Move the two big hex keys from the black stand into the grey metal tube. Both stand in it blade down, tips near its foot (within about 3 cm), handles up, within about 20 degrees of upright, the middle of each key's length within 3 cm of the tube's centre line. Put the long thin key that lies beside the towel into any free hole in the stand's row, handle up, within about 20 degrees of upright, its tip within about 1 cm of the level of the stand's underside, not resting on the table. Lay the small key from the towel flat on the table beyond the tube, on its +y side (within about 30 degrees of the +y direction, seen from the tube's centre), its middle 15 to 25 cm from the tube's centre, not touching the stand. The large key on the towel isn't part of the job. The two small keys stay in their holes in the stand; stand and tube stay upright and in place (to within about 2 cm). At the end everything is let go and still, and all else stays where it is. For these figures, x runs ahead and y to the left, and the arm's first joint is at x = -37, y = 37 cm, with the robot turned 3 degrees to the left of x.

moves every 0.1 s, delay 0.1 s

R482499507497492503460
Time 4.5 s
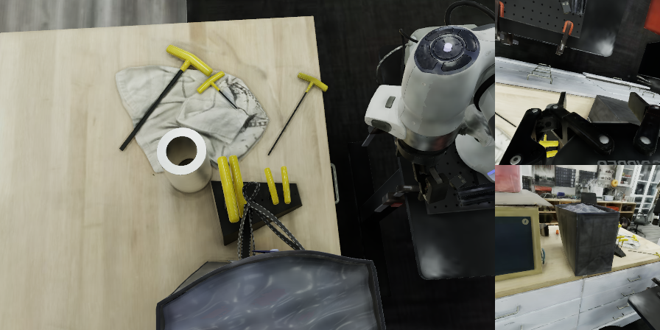C573 R573718307516597483527479406087e672623356

R464498514494483507460
R441496522491474511461
R425495529489467513470
R417495531489464514479
R412496531489462514488
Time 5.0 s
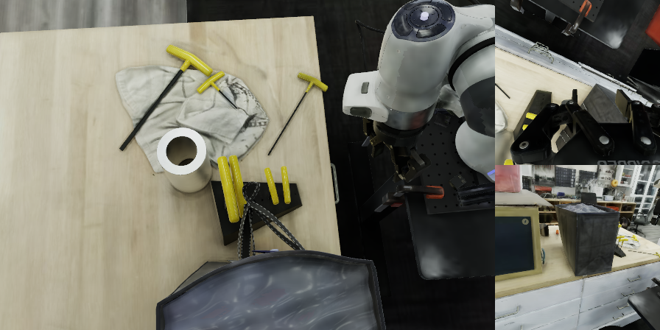C573 R557716314509596474556474422048e663621357

R411497530490461514500
R409497529490461515500
R408497526489461515500
R407497524488461515500
R408500515488461515500
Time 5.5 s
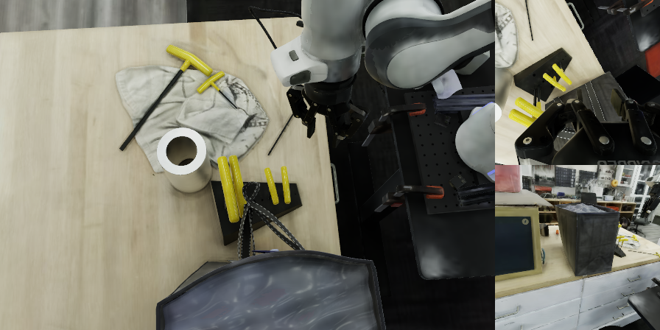C573 R530715325505593465588479457045e642617354

R410503507489462514500
R415510492490465512500
R419515479492468511500
R429519469493473509500
R438521464494477508500
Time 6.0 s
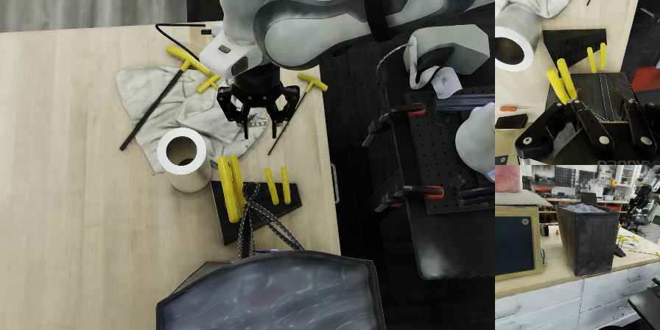C573 R503717325506588454600493499045e613621344

R452517467495483505500
R463512473496487504500
R475504484497492503500
R484497493497495502500
R490493498497497501500
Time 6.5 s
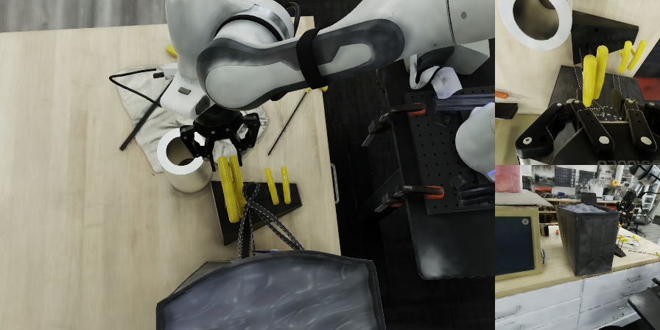C573 R489725314509588453599499517045e597629336

R493491500497498501500
R495492499497499501500
R495494498497499501500
R496494497497499500500
R496494497497499500500
R496495497497499501500
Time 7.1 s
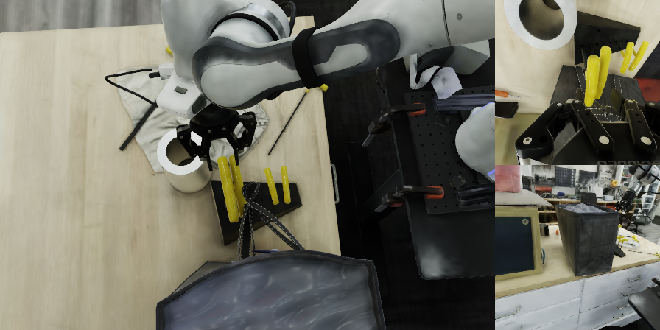C573 R488724314509588453598499518045e596630335

R496495498497499501500
R496495498497499501500
R496495498497499501500
R496495498497499501500
R496495497497499501500
R496496498
R497497499
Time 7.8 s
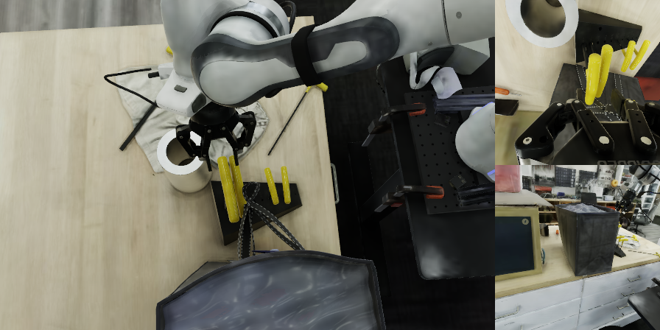C573 R488723314509587451598501519045e596630336

R498499499
hold
hold
hold
hold
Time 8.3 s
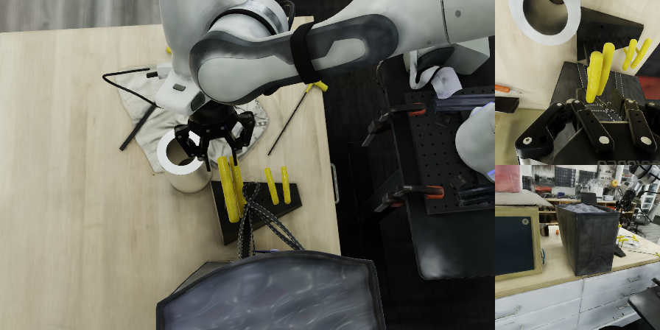C573 R487723313509586450598501519045e596630336

hold
hold
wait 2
R502508492
R504517483500499500500
R505526478
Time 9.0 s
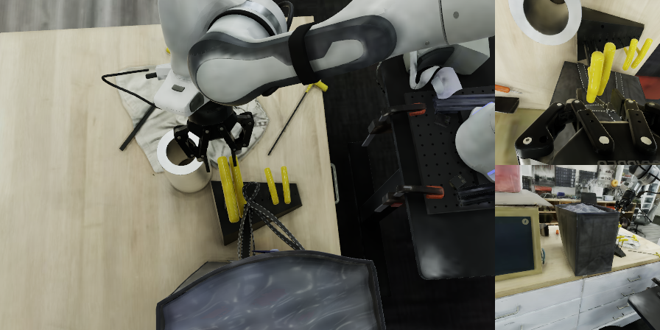C573 R487723313509586450598500519045e595630336

R506532477
R505532481
R505529485
R504519491
R503510496
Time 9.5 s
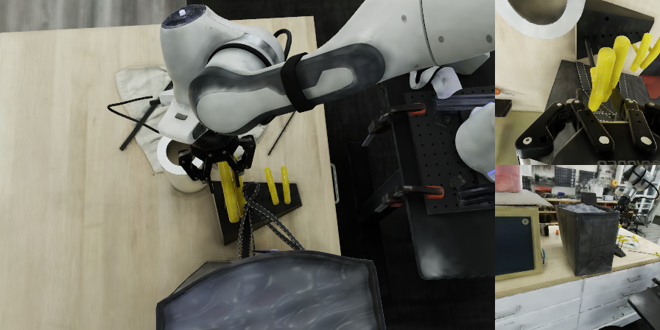C573 R489733305512586450598499521045e593632333

R502504499
R501502500
R503501500
R504500500
R505500500
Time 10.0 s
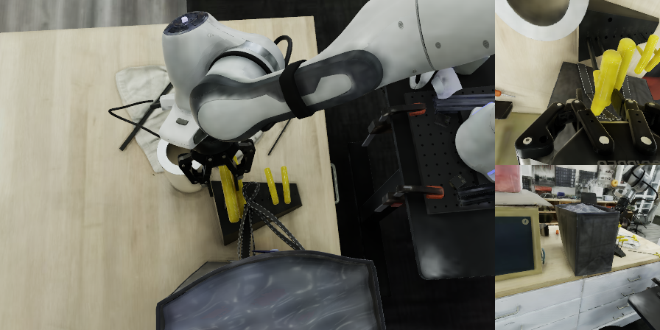C573 R488735304510586450598500520045e592633333

R505500500
R505500500
R505500500
R505500501
R504501501
R503501502
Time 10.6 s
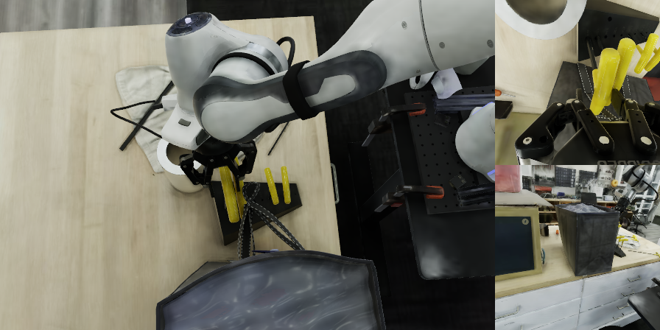C573 R489735304510586450598501520045e593632333

R501500502
hold
hold
hold
R500500501501499499460
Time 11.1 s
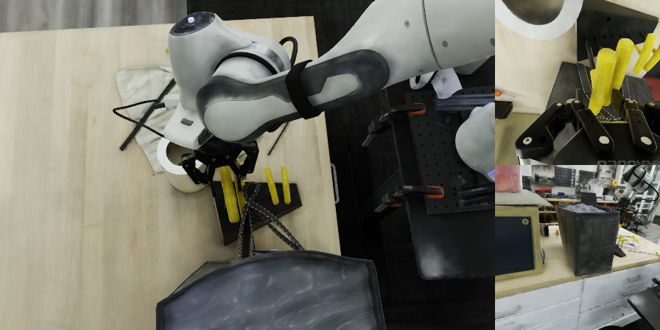C573 R489735304509586450598501519045e594631333

R500500501501499499460
R500500501501499499460
R500501501501499499466
R500502501501499499475
R500502501501499499479
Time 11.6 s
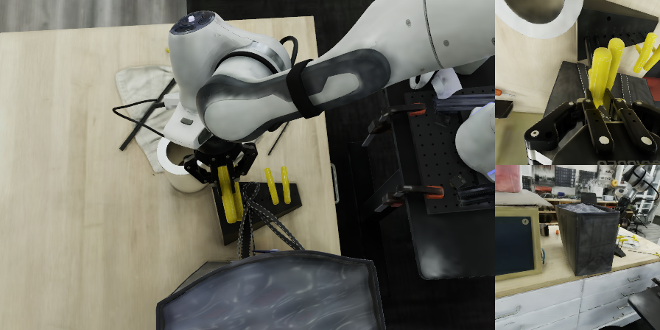C573 R489734304509586450598501519021e594631333

R501490501501499499479
R503479502501499499479
R504464502
R505451503
R504438503
R502432503501501498490
R493427504502505498490
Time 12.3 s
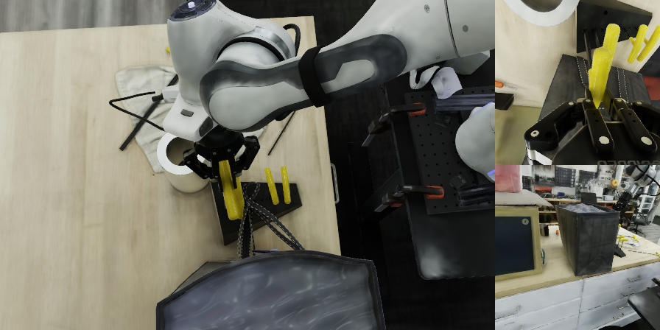C573 R490724304509586450598502521021e598629334

R484425506502509497490
R473425511503516496490
R464427516503521495490
R460444526503529495490
R458460533503534496490
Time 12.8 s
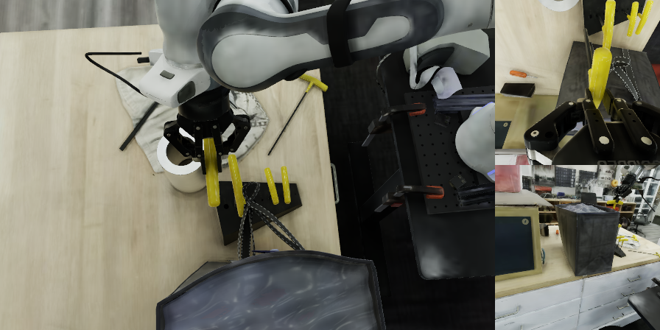C573 R483698306501586448600501505021e601626337

R460480537502538496490
R461492538501541497490
R465496534501539498490
R470498530500536498490
R478497523499529498490
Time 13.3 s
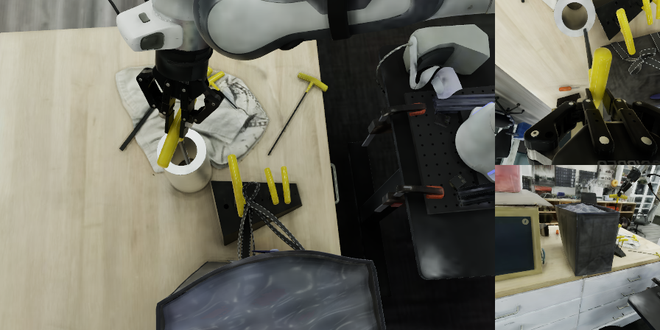C573 R469693321481587454592499460021e601626339

R484495517499524499490
R490494509500516499490
R495492503500510499490
R499492500500505499490
R499491500500504500490
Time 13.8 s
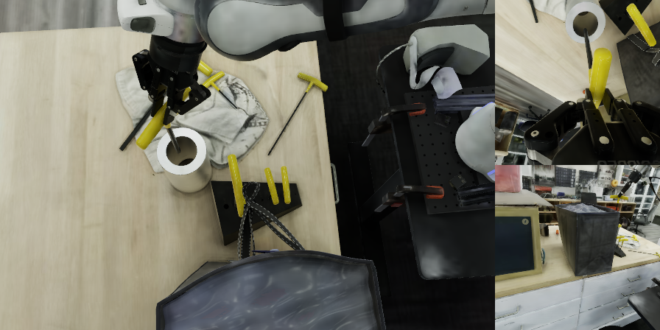C573 R464694326472587459580498440021e601626339

R499491500
R500491500
R500492500
R500492499
R500492499
R500491499
R500491499
R500491499
R500491500
R500506500
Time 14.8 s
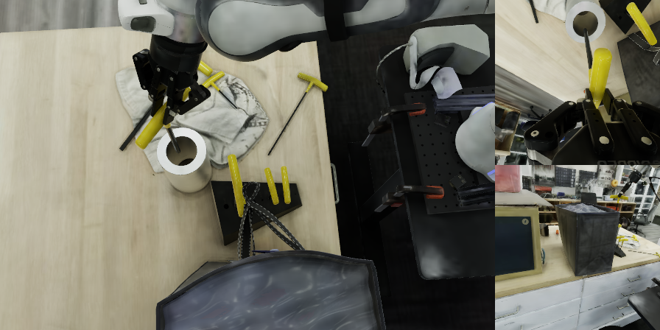C573 R464694326471586459579498439021e601626339

R500521501
R499540502500502499490
R497552502499501499490
R493559502497500498490
R488563503496499498490
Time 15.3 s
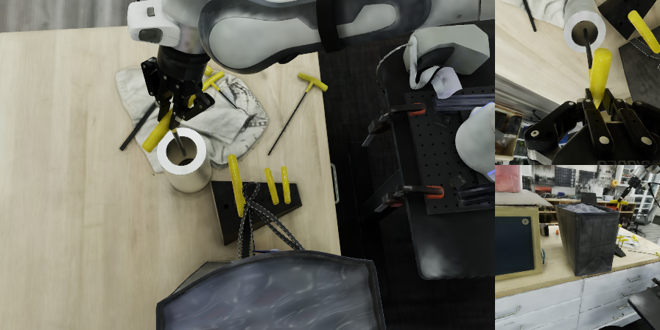C573 R466707327472587459578496437021e600627338

R485563505496499498490
R483562507496499499490
R484552505496500499490
R485542503496500500490
R487528501497499501490
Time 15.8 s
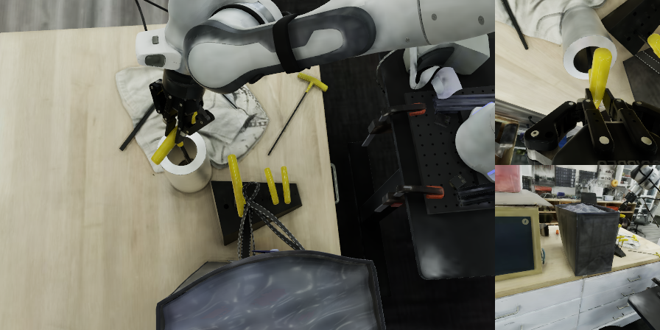C573 R464728329476587457577490437021e592632337

R487518499498499502490
R488508498498499502490
R489502498498499502490
R489499498498499502490
R489498499498499502490
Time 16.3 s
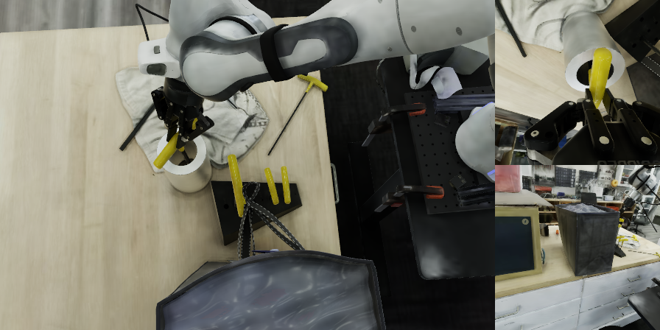C573 R464735330476587456577490437021e588635336

R489498499
R489498499
R489498499
R489498499
R490499499
R492500500
R495501499
R497501499
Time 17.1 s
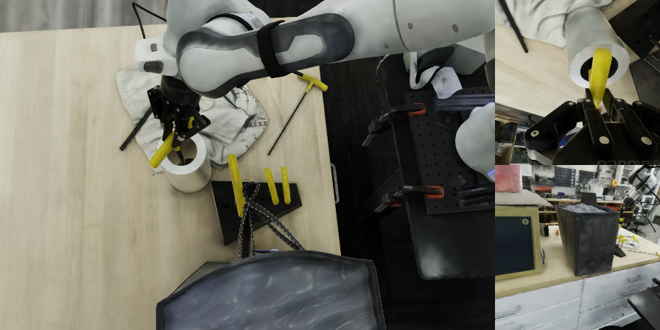C573 R462734330475586455578490438021e588636337

R498501498
hold
hold
hold
hold
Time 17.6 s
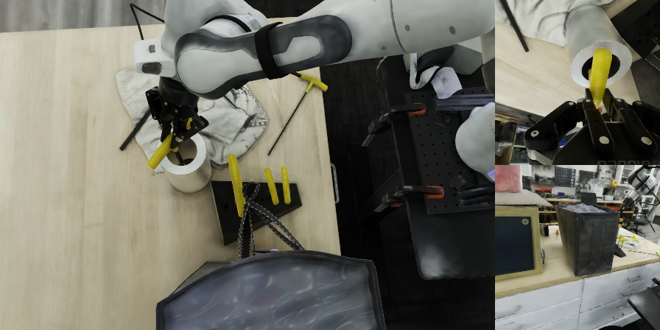C573 R461734329475586455578491438021e587636337

hold
R501500500499500500525
R501499500499500499525
R501499500500500499525
R502501500500500499517
R505490502500500499509
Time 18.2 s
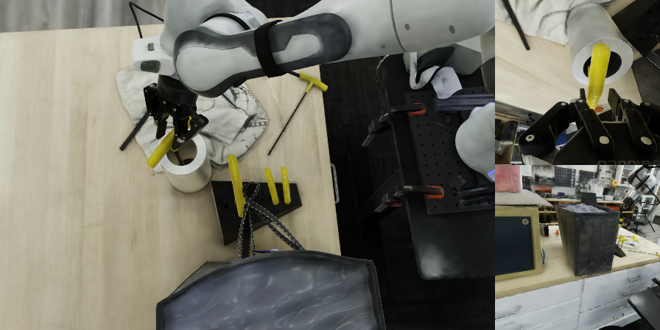C573 R460733330474585455578491438041e587636337

R508478505
R515465506500496499500
R525454506501492499500
R540463499502481500500
R552476491503472501500
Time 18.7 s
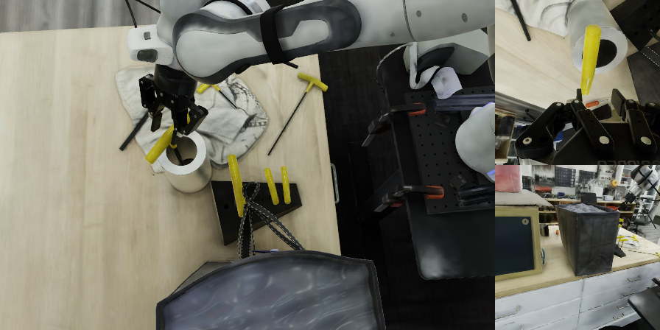C573 R461724330475584452581491442046e589634339

R560493484504465502500
R565506480505463502500
R566512477505462502500
R566513476504461503500
R559514478504464503500
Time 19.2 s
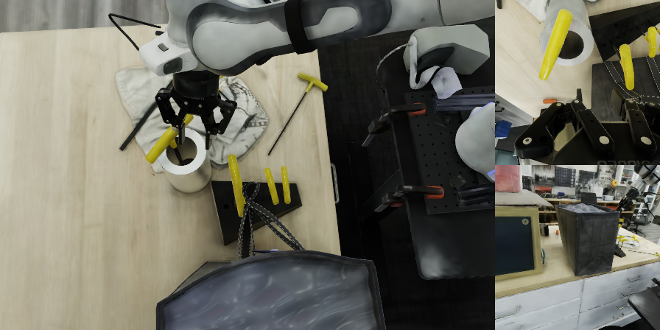C573 R477720322492585447598497481046e595630340

R553516481503468502500
R541518486503475501500
R532520490503481501500
R524516496503488500500
R519512501504493499500
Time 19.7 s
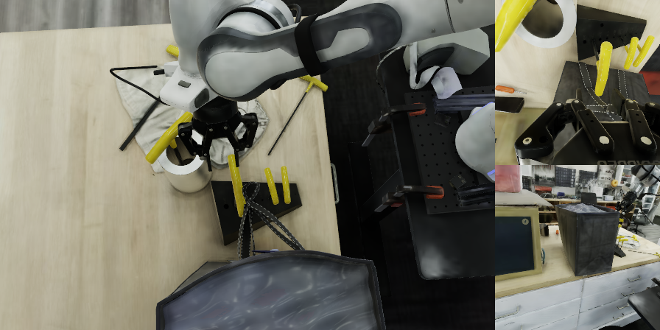C573 R489725313507585447599502515046e597629339

R515508504504496499500
R514507505504498499500
R513506505503498499500
R513506504503498498500
R513506504503499498500
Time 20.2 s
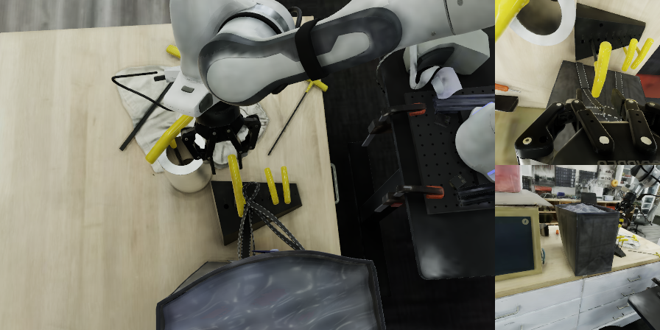C573 R490726313508585448598502518046e597629339

R513506504503499498500
R513506504503499498500
R513506504503499498500
R513506504503499498500
R513506504503499498500
R512505504503499499500
R509502502
R506499501
